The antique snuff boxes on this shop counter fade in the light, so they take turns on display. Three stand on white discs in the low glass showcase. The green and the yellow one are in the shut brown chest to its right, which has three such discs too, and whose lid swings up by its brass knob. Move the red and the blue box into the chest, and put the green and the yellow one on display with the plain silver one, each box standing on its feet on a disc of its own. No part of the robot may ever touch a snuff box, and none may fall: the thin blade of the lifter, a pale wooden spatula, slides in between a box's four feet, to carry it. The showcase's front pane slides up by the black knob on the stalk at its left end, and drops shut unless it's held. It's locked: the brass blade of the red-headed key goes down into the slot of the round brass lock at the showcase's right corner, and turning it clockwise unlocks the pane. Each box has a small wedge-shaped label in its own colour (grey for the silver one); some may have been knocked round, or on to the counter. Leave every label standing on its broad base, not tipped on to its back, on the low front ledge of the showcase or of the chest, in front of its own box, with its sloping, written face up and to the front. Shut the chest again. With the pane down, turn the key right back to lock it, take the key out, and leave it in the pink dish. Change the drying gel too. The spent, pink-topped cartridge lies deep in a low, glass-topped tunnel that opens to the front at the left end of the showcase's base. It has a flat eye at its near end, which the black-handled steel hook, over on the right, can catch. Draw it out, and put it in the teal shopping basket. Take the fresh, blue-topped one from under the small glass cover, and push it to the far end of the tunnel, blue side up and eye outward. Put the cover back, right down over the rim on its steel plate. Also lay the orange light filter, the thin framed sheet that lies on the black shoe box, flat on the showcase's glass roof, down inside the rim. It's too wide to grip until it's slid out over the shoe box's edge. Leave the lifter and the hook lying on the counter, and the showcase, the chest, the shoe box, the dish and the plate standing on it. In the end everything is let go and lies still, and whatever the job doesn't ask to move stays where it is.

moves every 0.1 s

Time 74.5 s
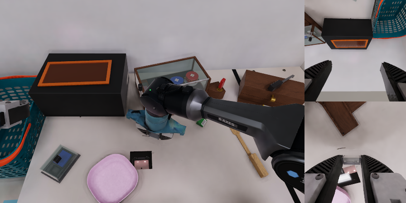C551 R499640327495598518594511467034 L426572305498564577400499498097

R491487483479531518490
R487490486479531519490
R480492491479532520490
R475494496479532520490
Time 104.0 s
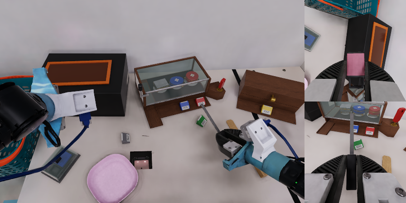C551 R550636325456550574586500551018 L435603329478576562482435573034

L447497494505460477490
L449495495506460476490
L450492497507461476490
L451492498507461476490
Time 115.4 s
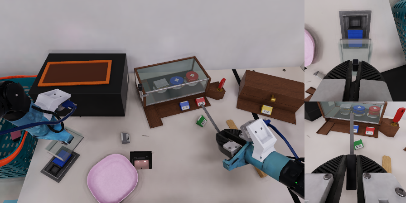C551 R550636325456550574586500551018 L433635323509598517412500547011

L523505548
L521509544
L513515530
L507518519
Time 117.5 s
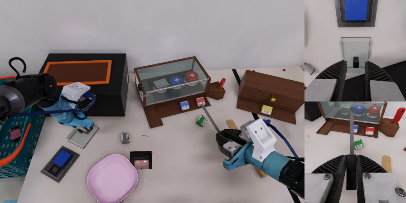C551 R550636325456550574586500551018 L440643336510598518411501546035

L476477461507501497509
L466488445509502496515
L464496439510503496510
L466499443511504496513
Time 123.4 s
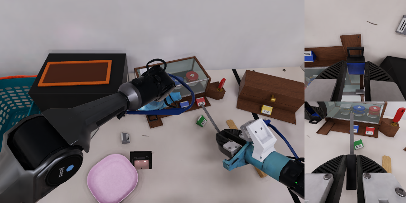C551 R550636325456550574586500551018 L498640352493592539402502479034

L511524511500492501490
L501525507500495501490
L499517505501497500490
L500509504
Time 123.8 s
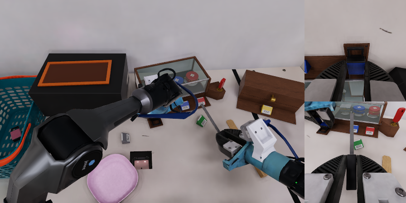C551 R550636325456550574586500551018 L500649354490592537403500475034

L499503503
L499499503
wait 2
L502498500
L504496500
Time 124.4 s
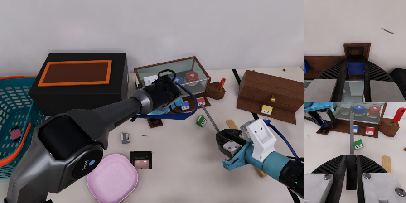C551 R550636325456550574586500551018 L500649354490592538403500474034

L503496500
L503496500
L503498500
L503500500
L503501500
L503503500
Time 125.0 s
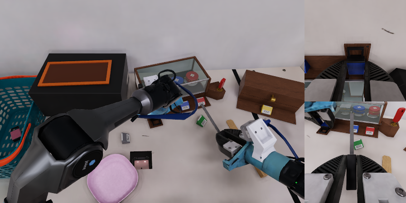C551 R550636325456550574586500551018 L500649354490592538404500473034

L503502500
L503502500
L503502500
L503502500
L503502500
L503502500
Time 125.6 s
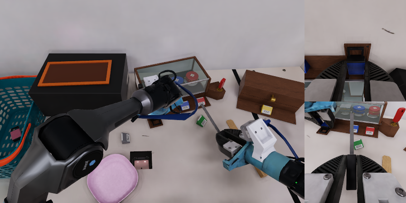C551 R550636325456550574586500551018 L500649355489592539404500473034

L503502500
L503502500
L503502500500501500520
L503502500500501500520
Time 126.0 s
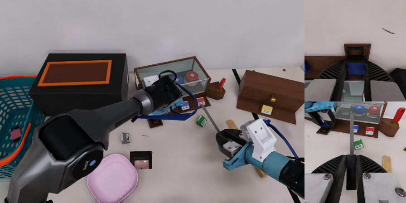C551 R550636325456550574586500551018 L500650355490592539404500474042

L503502500500501500517
L500498499
L499498498
L499498498
L499498498
L499484494
L498469490
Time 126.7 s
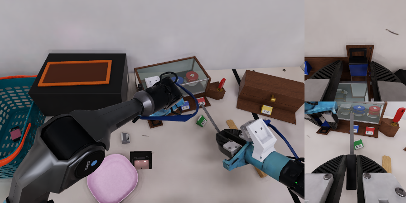C551 R550636325456550574586500551018 L501650354490592539403500475051

L477458483498506500500
L455450479497511499500
R483501496497497497490 L435455475496516499493
R466502492493494495490 L422465477496518499493
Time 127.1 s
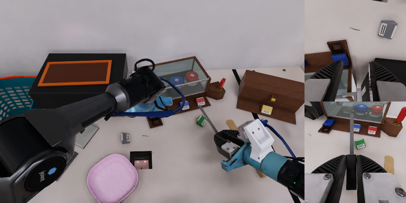C551 R547637324455553572584500554018 L487638347493593535401497487048

R449501490487496495490 L419475476496520499493
R463498495489500497490 L447483485498514499500
R455498493484503498490 L449485485498514499500
R448500490480511493490 L443487482497516498500
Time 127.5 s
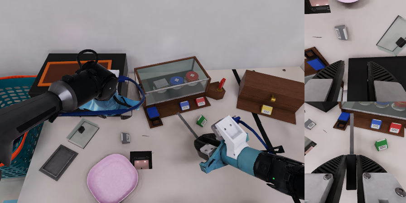C551 R531638320454565561582504557018 L465633341498595530400496506043

R458499493484511493490 L455489485498513498500
R457499493483518487490 L448490484498514499500
R460505495484522485490 L443494481498515499500
R453510493483527485490 L430497476496519499500
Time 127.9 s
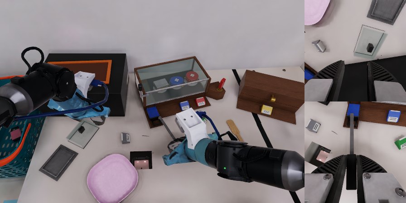C551 R514639319473581552591503541018 L446632336503597525403497522043

R470516500489521491490 L426500474496520499500
R487519507495513495490 L429501473496520500500
R499513508499506498490 L444500477496517500500
R502505507501503499490 L457499481497513500500
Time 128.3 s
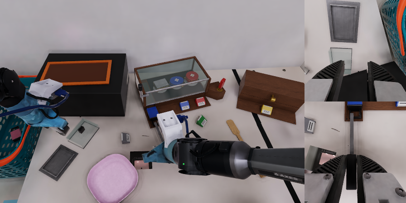C551 R508645318485586548596500529018 L423634329506598518409498541043

R500498507 L478497488499508499500
R500498506 L491496494500503498500
R500497505 L499496498
R500497505 L500496498
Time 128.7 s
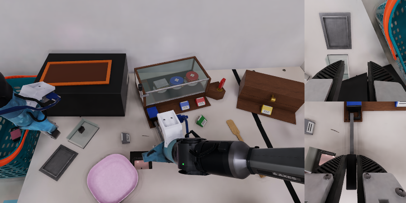C551 R508645319485586549596500528018 L419634327508598516411499546043

R500497505 L500496499
R500498504 L500496499
R500498502 L500496499
L500496500
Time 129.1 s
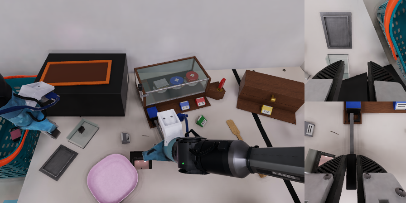C551 R508644320486586550596500528018 L420634327509598516411500545043

L500496500
L500497501
L500498501
hold
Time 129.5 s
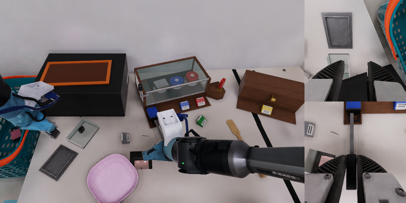C551 R508644320485586550596500528018 L420633327509598516411501545043

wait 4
R499501503
R497501505
R497502506
R498503507501500500490
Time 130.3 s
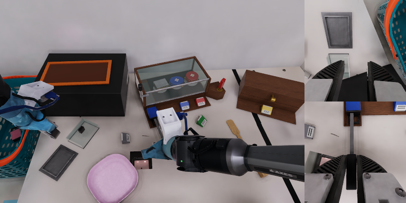C551 R508644321486585550596500527018 L420633327509598517411500545043

R498503508
R497502508
R496502508501500501490
R495502508
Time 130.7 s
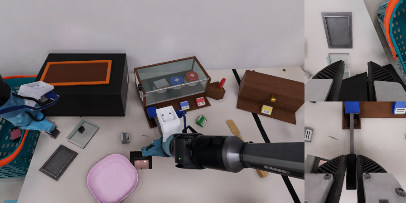C551 R507645323486585551596499527018 L420633327509598517411500545043

R496502508
R495502509501499501490
R496502509
R496502508
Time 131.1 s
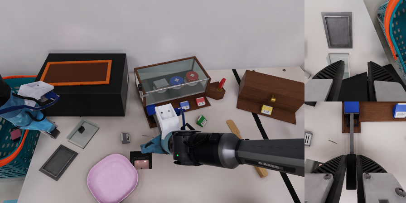C551 R507645326486584552596499527018 L420633327509598517411500545043

R495501508502499501490
R495501508
R495501508
R495502508
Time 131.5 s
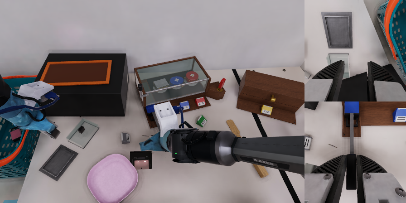C551 R506645328486583553596499527018 L420633327509598517411500545043

R496502509501500501490
R496502508
R496502508
R496502508501499501490
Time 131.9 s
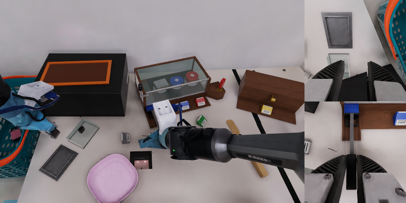C551 R505646331486583554596498527018 L420633327509598517411500545043

R496502508
R496501508501499501490
R495501509
R495501508501500502490
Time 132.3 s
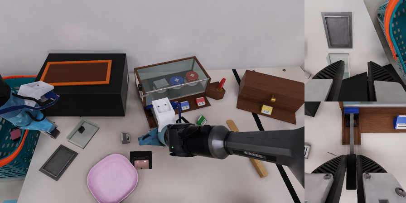C551 R505646333486582555596499527018 L420633327509598517411500545043

R495502508
R496502508
R496502508501499501490
R496501508
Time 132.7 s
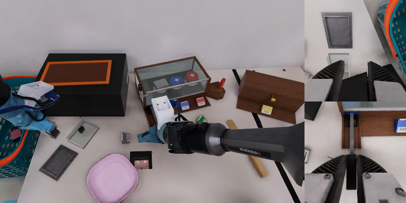C551 R504646336485582556596499527018 L420633327509598517411500545043

R496502508502499501490
R496501508
R495502508
R495501509
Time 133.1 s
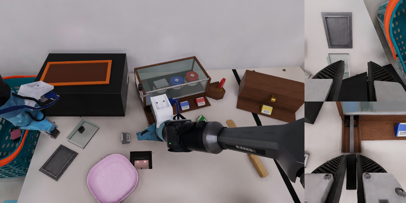C551 R503647338485581557596499527018 L420633327509598517411500545043

R496501508
R496502508501499501490
R496502508
R496502507
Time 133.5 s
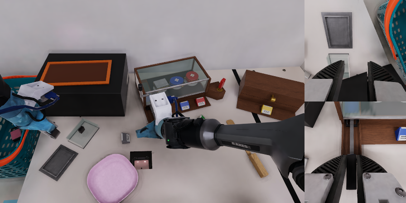C551 R503647341485580558596499527018 L420633327509598517411500545043

R496501508501500501490
R496502508
R496502508
R496502508501500501490
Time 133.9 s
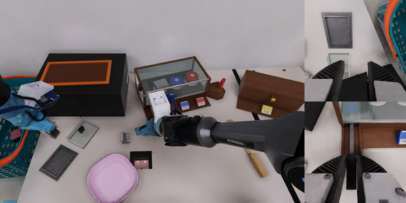C551 R502647343485580559596498527018 L420633327509598517411500545043

R496501508
R496501508501499502490
R496501508
R496501509
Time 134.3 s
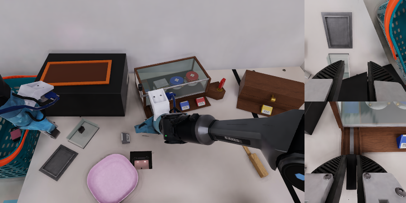C551 R501647346484579560596499527018 L420633327509598517411500545043

R496501508
R496500508
R496501508
R496501507
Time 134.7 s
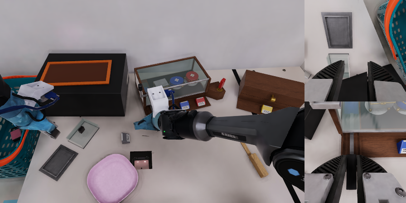C551 R500647349484578560596499527018 L420633327509598517411500545043

R496502506
R496501506
R496501506
R496501507
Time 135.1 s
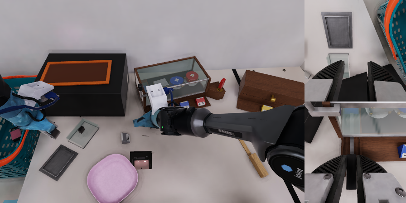C551 R500647351484578560596499527018 L420633327509598517411500545043

R496501507
R496502506
R500500500500500500490
R500500500
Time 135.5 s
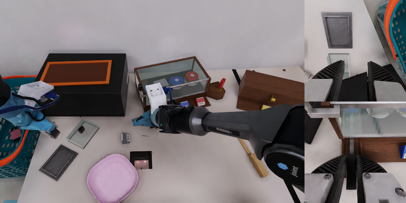C551 R499648351484579559596499527018 L420633327509598517411500545043

hold
hold
R501498496
R502496492
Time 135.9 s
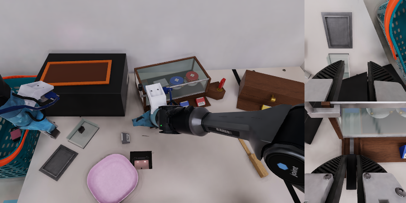C551 R499648351484579560596499527018 L420633327509598517411500545043

R504496485
R506497480
R509499469498499500490
R512499462496499499490
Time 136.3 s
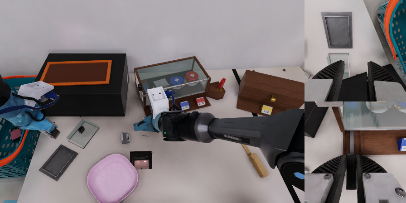C551 R501646345483579559596500528018 L420633327509598517411500545043

R515494456494499498490
R516490452493500498490
R524484450494495498490
R530478449496489499490
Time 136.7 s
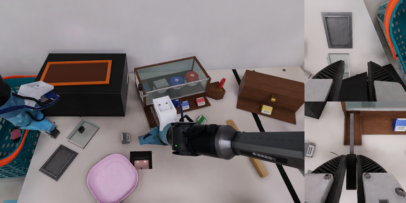C551 R506642330482582554595500531018 L420633327509598517411500545043

R541491455501477500490
R550509459504468501490
R541526470504470502490
R527530478504477504490
